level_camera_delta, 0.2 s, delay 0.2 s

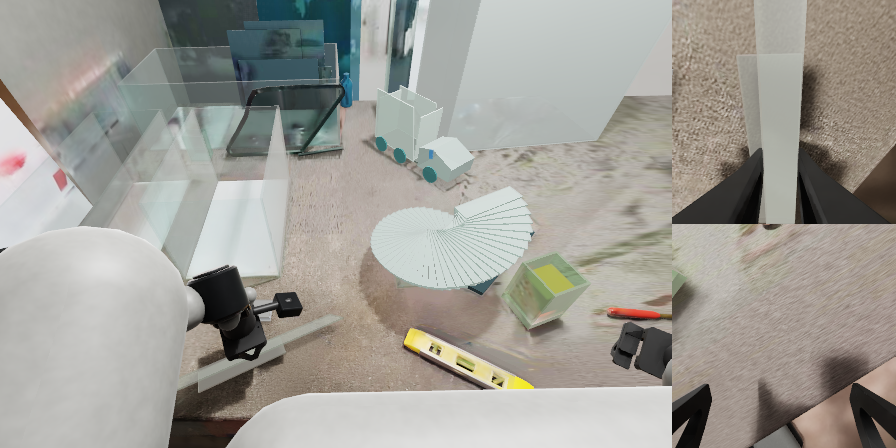R 495 552 211, 22 91 35, 85 0 -53, 89. L -172 611 267, 4 100 -7, 42 -8 -90, 22. Base. Camera 650, -1 71 70, 100 2 0

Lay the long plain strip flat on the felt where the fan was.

R500500500 L528500459504523502485 B500500500
